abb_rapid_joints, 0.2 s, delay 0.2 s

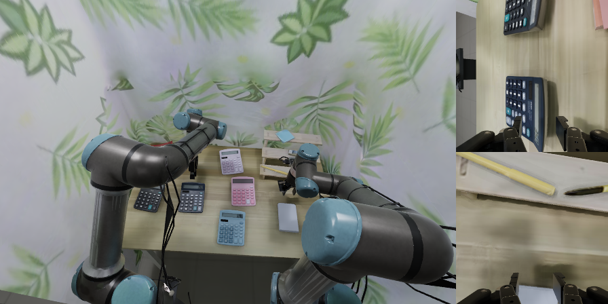R joints 80 -83 126 -132 -90 166, 457 -247 64, 0 0 -100, 7 -100 0, 45. L joints 72 -52 77 -75 -102 -283, 521 218 77, -67 0 -74, 74 0 -67, 45. Camera -65 48 986, 63 0 -77, 3 -100 2
T_ROB_R: MoveAbsJ [79.8,-83.1,125.6,-132.4,-89.6,166.0], vmax, fine, tool0;
T_ROB_R: g_MoveTo 44.7;
T_ROB_L: MoveAbsJ [72.2,-51.6,77.0,-74.5,-102.0,-283.1], vmax, fine, tool0;
T_ROB_L: g_MoveTo 45.1;

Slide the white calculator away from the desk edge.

T_ROB_R: g_MoveTo 44.0;
T_ROB_L: MoveAbsJ [72.5,-52.1,73.1,-70.2,-101.8,-282.9], vmax, fine, tool0;
T_ROB_L: g_MoveTo 44.6;
